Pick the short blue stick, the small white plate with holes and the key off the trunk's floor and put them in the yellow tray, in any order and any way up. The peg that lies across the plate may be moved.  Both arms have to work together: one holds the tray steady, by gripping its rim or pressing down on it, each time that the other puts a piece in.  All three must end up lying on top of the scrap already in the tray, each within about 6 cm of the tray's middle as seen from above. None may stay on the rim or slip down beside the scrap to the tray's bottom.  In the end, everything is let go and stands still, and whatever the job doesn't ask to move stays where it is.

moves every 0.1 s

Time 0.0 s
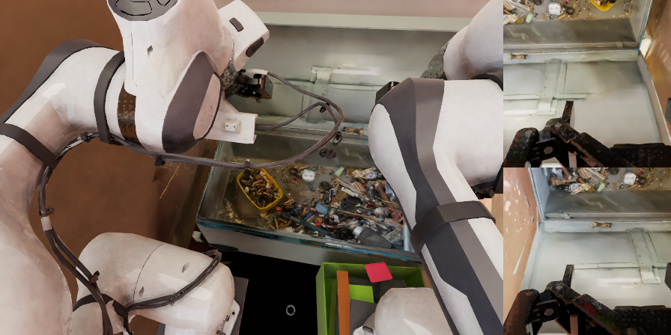C560 R558610335510588546402500521088e539565187 L479609351510587548402500520088e428565210

R497513504497497500460 L500515501496500501460
R495526508494494500460 L500530502493500501460
R495525510494495500460 L501529504493500501460
R495522511496496500460 L501526505494500500460
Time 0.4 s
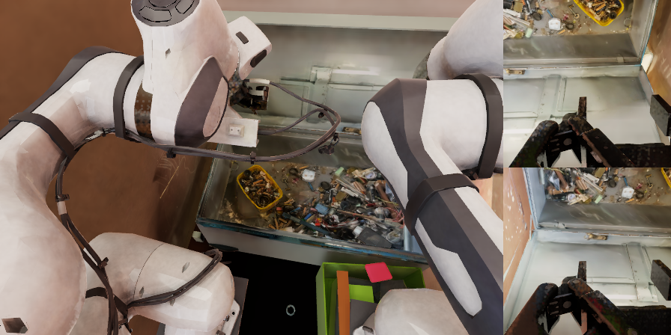C560 R556619338507591540401502514061e541559192 L479619352508591541402500520060e430560214

R494525508495495500460 L499529503493501501460
R492533511494494500463 L499538504491501501460
R496523510496496500473 L500525504495500501460
R496520509496496500482 L500522503495500501465
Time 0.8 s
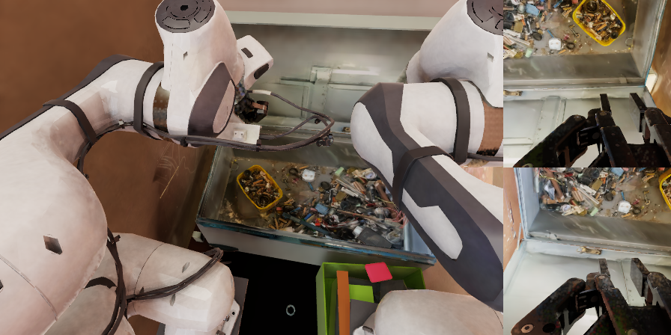C560 R554630341505594534400503507024e544552202 L478631353507595531402500521020e432553223

R494523508495495500492 L499527502494500501475
R493533511494495500500 L499539505492500501485
R495522511497497500500 L500526506495500500495
R496520508497497500500 L499523504496500500500
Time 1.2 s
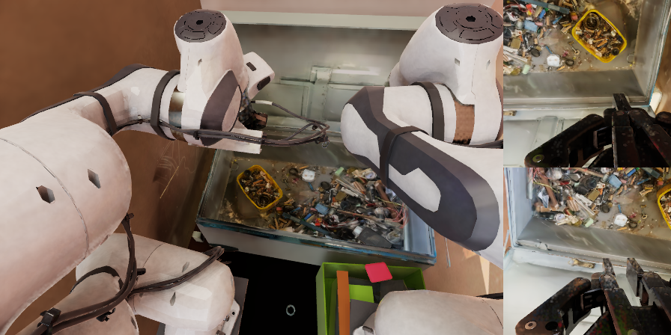C560 R552641344503596528400503501020e546546213 L478644354505597523402500521000e435547233

R495523508496496500500 L498527502495500501500
R493533512495495500500 L498538504493500501500
R496523511497496500500 L500526505496500501500
R496520508497497500500 L499522504497501500500
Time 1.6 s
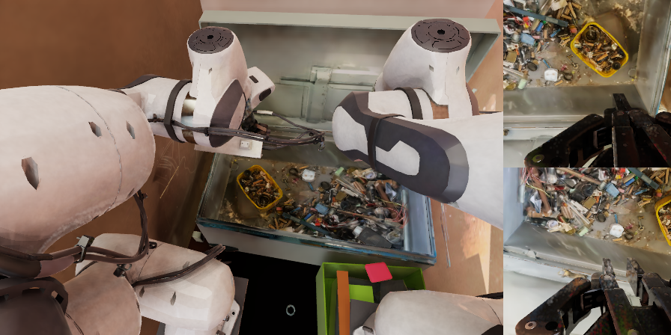C560 R550651348501598522400503495020e548541226 L477656355503599516402500521000e439542244

R496523507497496500500 L498527502496501500500
R494533511496496500500 L497539504495500501500
R496524511497497500500 L499527505497500501500
R496520509497498499500 L499523504498500501500
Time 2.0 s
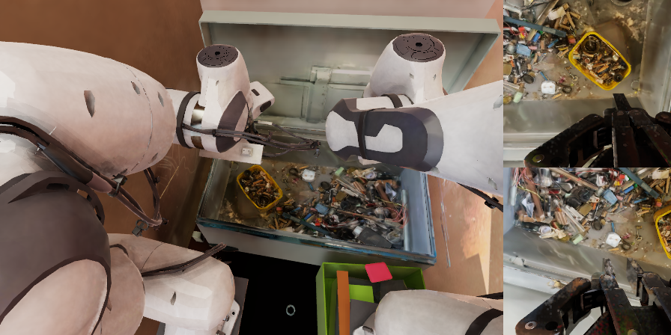C560 R548662351500599517401502490020e550539239 L477668356502599510402500521000e443539257

R495523509497497499500 L497527503497500500500
R494534510496497500500 L497539504496500501500
R498524510 L499527504
R498520509498498500500 L499522504499500500500
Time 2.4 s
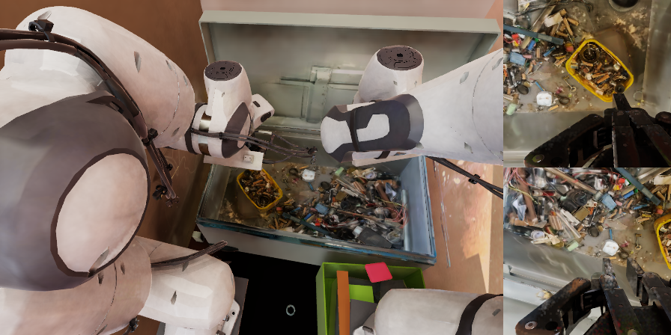C560 R546673354500599513401501486020e552539254 L476680357502600506402500521000e447539271

R495523508498497499500 L497527502498500500500
R493534511497497499500 L497539502
R497524511 L499528504
R497520509499498500500 L499523504499500500500
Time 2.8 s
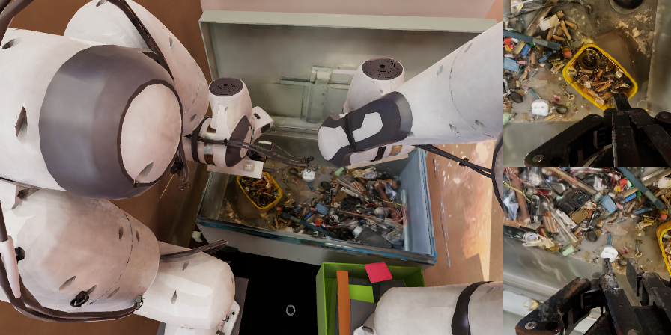C560 R544683358500600509402502482020e555542267 L475692358502600504402501521000e450541285

R495523508498497500500 L497527502
R493535510497497500500 L497538503498500501500
R496525510 L498528503
R497521509499499499500 L499523504
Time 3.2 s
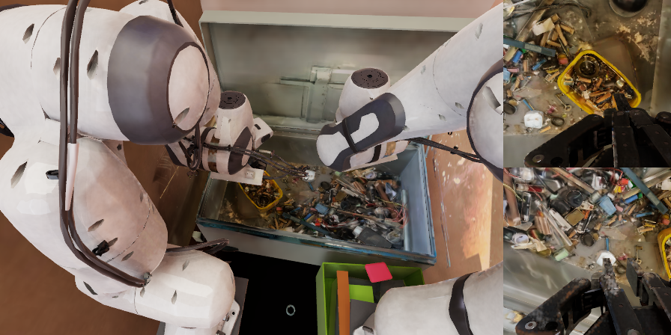C560 R542694360499600506402500479020e558546278 L474703358501600501402500521000e453545298

R495523508499498499500 L498527503
R494534510498498500500 L497539501499500500500
R497525510 L499528503
R498521509499499500500 L499523504
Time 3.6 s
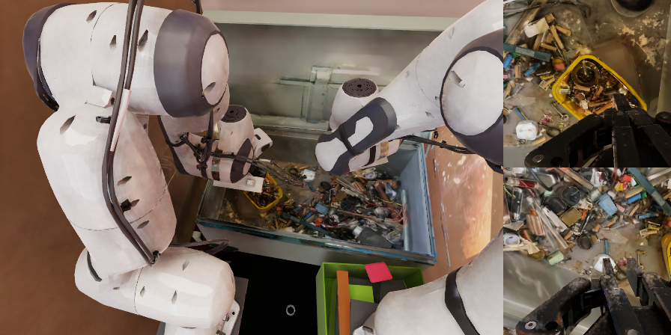C560 R541705364499600504403500476020e559553291 L474716359501600501402501521000e457553312

R495523508499498499500 L498527502
R494535510498498499500 L497540501499500501500
R497525510 L499529503
R497522509499499500500 L500523504
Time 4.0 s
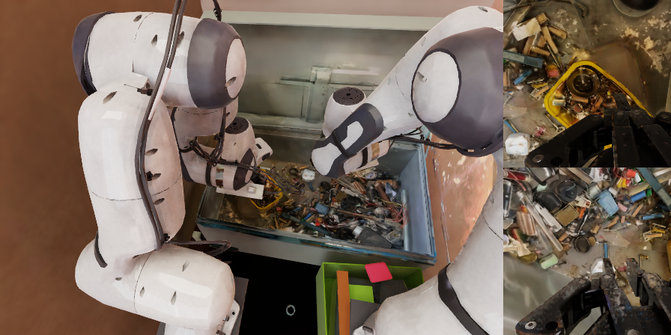C560 R539716366500600502403500474020e558560299 L473728359500600500402500521000e460561322

R496525509 L498526501
R494537510499499500500 L497539500
R496525509 L499527502
R497520508500499499500 L500515503
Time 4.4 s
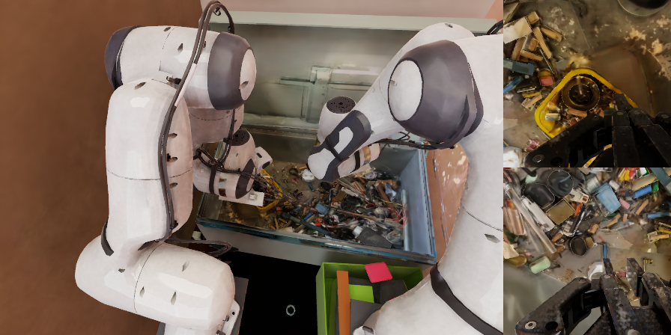C560 R537727370499600501404500472020e557570309 L472739359500600500402500521000e463573332

R497523509 L499512502
R494537511499499500500 L498521500
R496525509 L499516501
R498520509 L499505501
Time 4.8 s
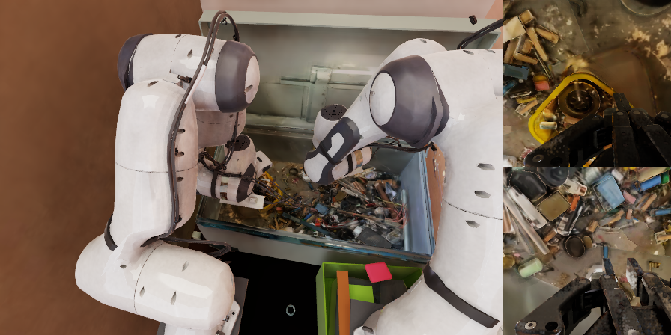C560 R535738373499600500404499471020e555580315 L472745359500600500402500521000e464577335

R497522508 L500497501
R494537509499499499500 L499499500
R496526508
R497519509
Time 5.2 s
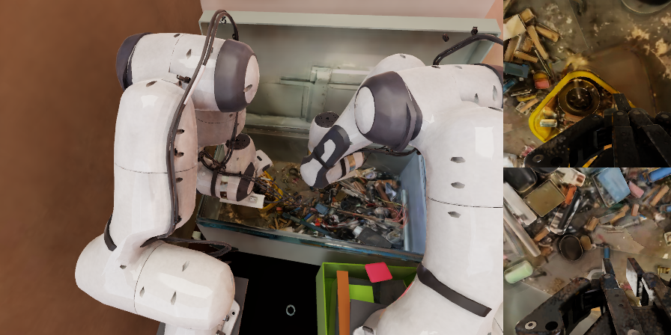C560 R533749376500600499405500470020e553589320 L472745360500600500402500521000e464577335

R498517507
R497525506
R496522506
R498512506
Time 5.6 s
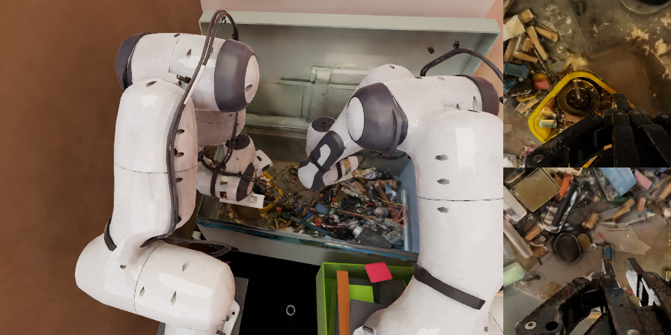C560 R532757378500600499405500470020e552596322 L472745360500600500402500521000e464577335

R499509505
R499510503
R499510503
R499508503
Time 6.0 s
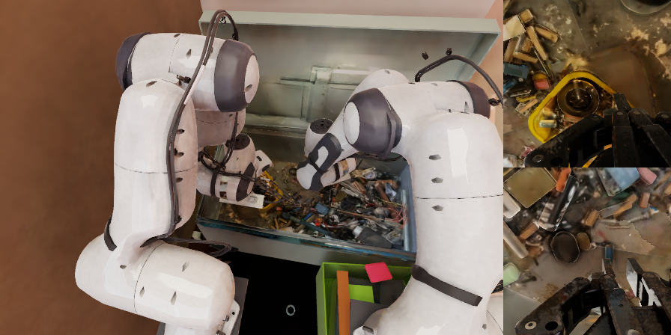C560 R531760379500600499405500470020e551599323 L472745359500600500402500521000e463577335

R499507503
R499508502501499500500
R499508502
R500505502
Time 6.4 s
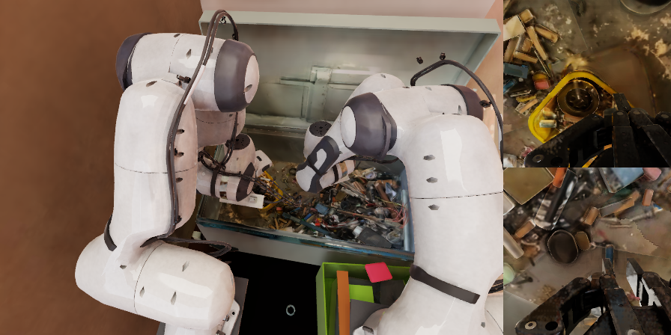C560 R531763379500600500405500470020e550602324 L472745359500600500402500521000e464577335

R501502502
hold
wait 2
R501503500 L500502500
R502506500 L501505500
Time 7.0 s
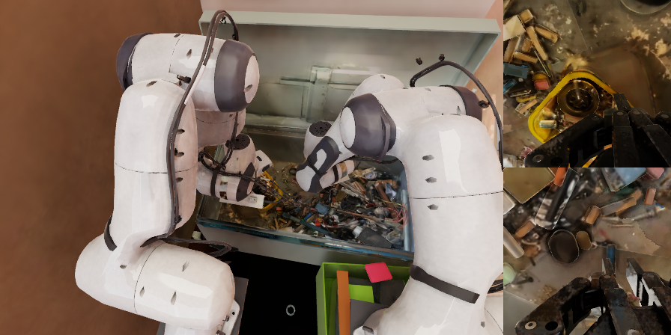C560 R531764380500600500405500470020e550603324 L472745359500600500402500521000e464577335

R501506501500499500500 L501505500
R501506502 L501505500
R501506501500499500500 L501504500
R501506500 L501504500
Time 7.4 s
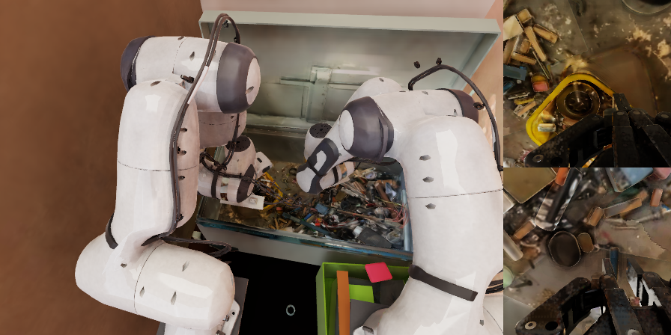C560 R532766380500600500405500468020e550605324 L472747359500600500402500521000e464579336

R501507501 L501505500
R500506502500499500500 L501506500
R500506501 L501505500
R500505500 L501505500
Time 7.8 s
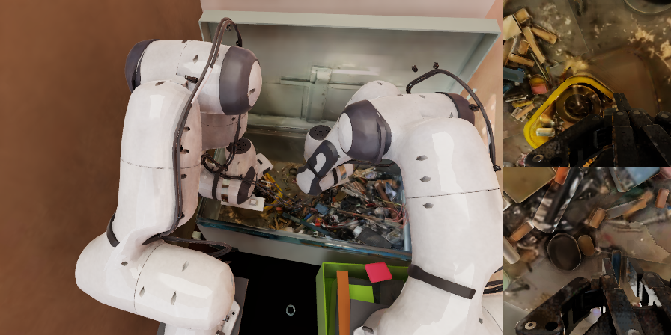C560 R532768380500600500405500468020e550607325 L472749359500600500402500521000e464581337

R500504500 L501505500
R500503500 L501504500
R500503501 L501502501
R500503501
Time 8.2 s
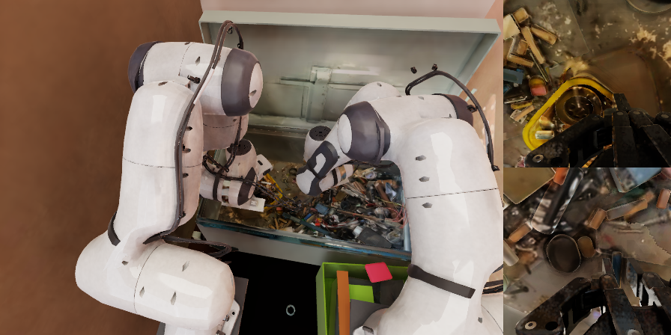C560 R532769380500600499405500468020e550608325 L472751359500600500402500521000e465583338

R500504501
R500503501
R500502501
R500503500
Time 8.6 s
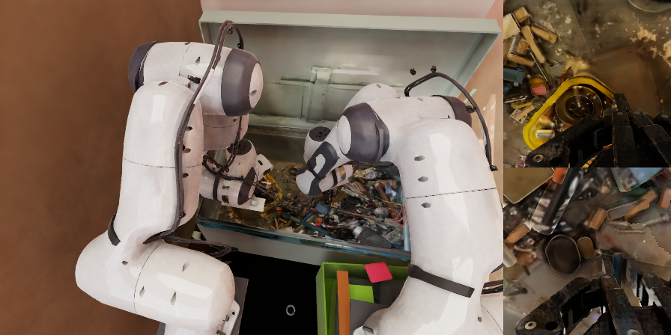C560 R532770380500600499405500468020e550609325 L472751360500600500402500521000e465583338

R500504500
R500503501
R500502501
R500502501
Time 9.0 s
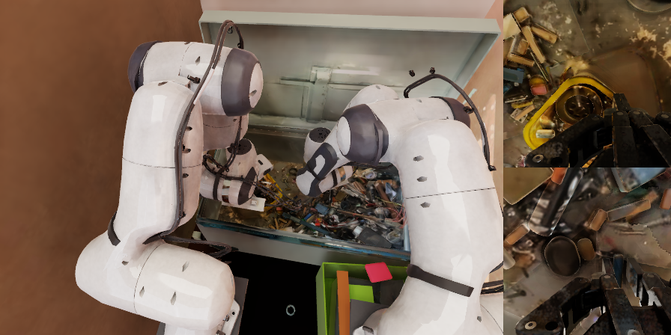C560 R532771380500600499405500468020e550610325 L473751360500600500402500521000e465583338

R500504501
R500504501
R500503500
R500500500
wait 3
L500503500
L500505500
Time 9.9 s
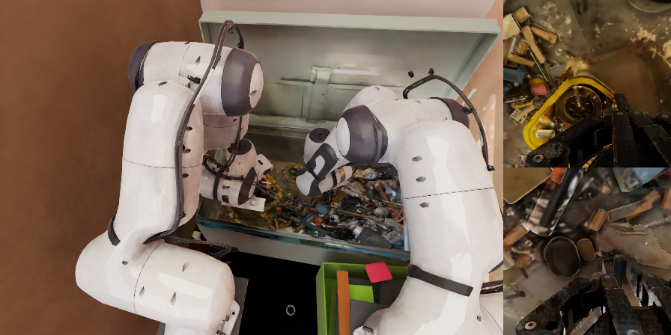C560 R532772380500600500405500467020e550611325 L472751359500600500402500521000e465583338

R500500500500500500480 L500505500
R500500500500500500480 L501503501
R500500500500500500483 L501502501
R500500500500500500492 L500501501
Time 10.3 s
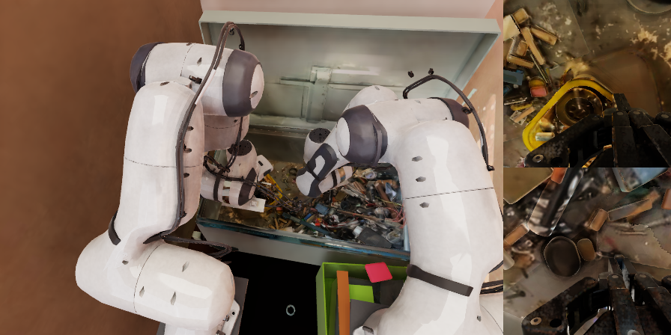C560 R532772380500600500405500467008e550610325 L472752359500600500402500521000e465584338

R500500500500500500492
R500500500500500500492
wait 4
R500496500 L501502500
R500492500 L501503500
R500485500 L500504500
R500482499 L500503500
R500487498
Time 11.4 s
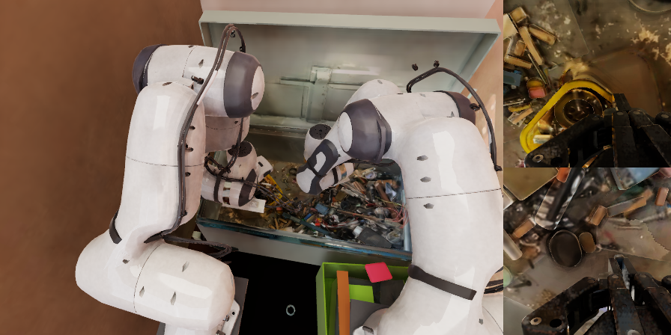C560 R532766380500600500406500467008e550606324 L472753359500600500402500521000e465585339

R500490498 L500501500
R500492499 L500501500
R500490500
R499490499
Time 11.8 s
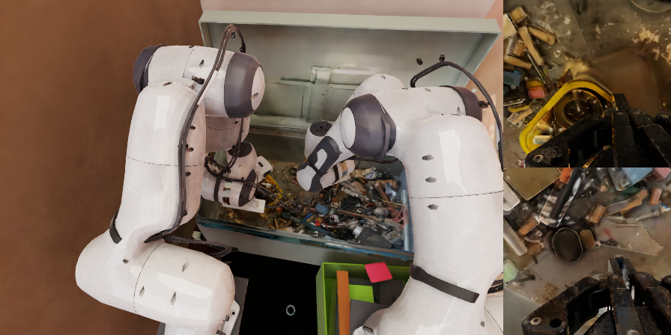C560 R532763380500600500405500467008e551603324 L472753359500600500402500521000e465586339

R499492499 L500501500
R500492499
R500492499
R500495499
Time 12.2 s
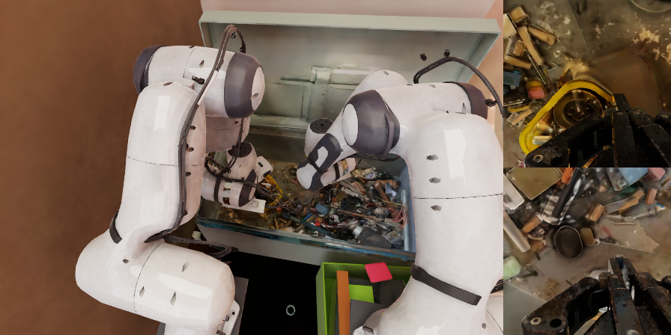C560 R532760380500600500405500467008e551600323 L472754359500600500402500521000e465586339

R500498499
hold
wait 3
R486495494498497504492 L500502500
R473490489498493507492 L500503500
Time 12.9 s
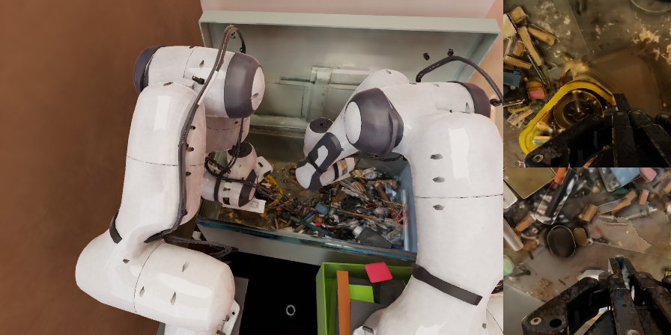C560 R528759379497600499407497464008e552599323 L472754359500600500402500521000e465586339

R479490491498495506492 L500502500
R482490493498494505492 L500502500
R474489494497492507492 L500503500
R469486493497492508492 L500503500
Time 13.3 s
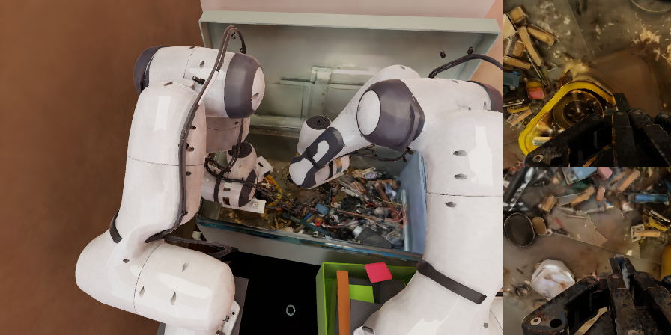C560 R517755376488599495412487455008e557597323 L472754359500600500402500521000e465586339

R472486494496491508492 L500503501
R470488493496490509492 L500504501
R472490495496492508492 L500504501
R473493496496492508492 L500504501
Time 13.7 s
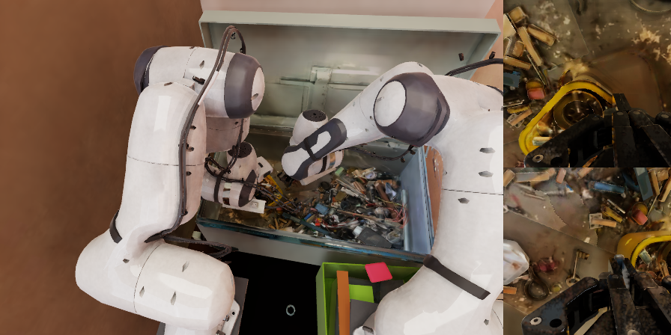C560 R505749374477597488421474445008e563598323 L472754359500600500402500521000e465586339

R469494495495490510492 L500504501
R475495497496493508492 L500504501
R480499499496493507492 L500504501
R477502497497491507492 L500504501
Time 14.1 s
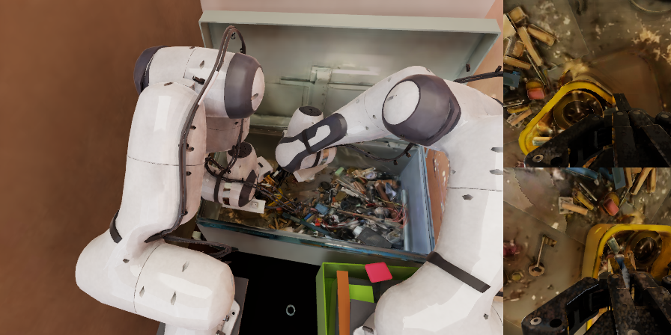C560 R497748372470593480430464438008e566602323 L472754359500600500402500521000e465586339

R479502498497494506492 L501504501
R487505500497495504492 L500504501
R489505498497495505492 L500504501
R487506500497495505492 L501504501
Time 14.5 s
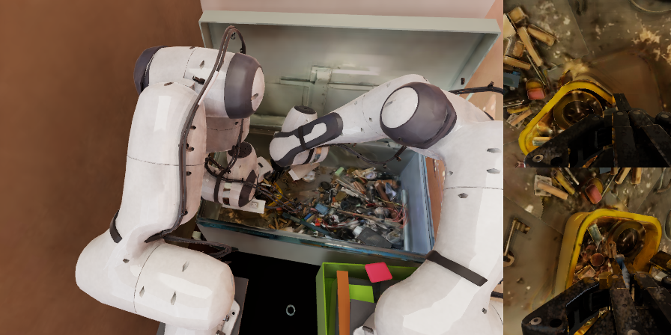C560 R488749371463589473440455434008e567610325 L472754359500600500402500521000e465586339

R492508500498496503492 L501504501
R494506500498497502492 L501504501
R494505500499498502492 L501504501
R494506500499498502492 L501504501
